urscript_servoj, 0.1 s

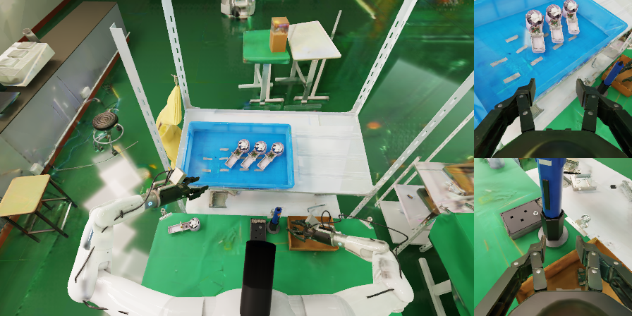R joints 64 -31 -53 44 -31 -64 -20, 459 -243 105, 50 69 -53, 81 -59 -1, 44. L joints -106 23 45 -79 65 70 -53, 535 190 401, 59 -66 -47, -73 -68 5, 59. Camera -78 49 1335, 63 -1 -78, -1 -100 1
servoj([1.1120, -0.5473, -0.9236, 0.7619, -0.5328, -1.1151, -0.3410]) # right
rq_move(136) # right
servoj([-1.8575, 0.3939, 0.7823, -1.3856, 1.1362, 1.2201, -0.9285]) # left
rq_move(96) # left

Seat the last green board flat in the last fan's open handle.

servoj([1.1795, -0.5111, -0.9733, 0.8358, -0.6053, -1.0650, -0.2491]) # right
rq_move(134) # right
servoj([-1.7709, 0.2855, 0.7451, -1.3830, 1.0209, 1.2380, -0.8282]) # left
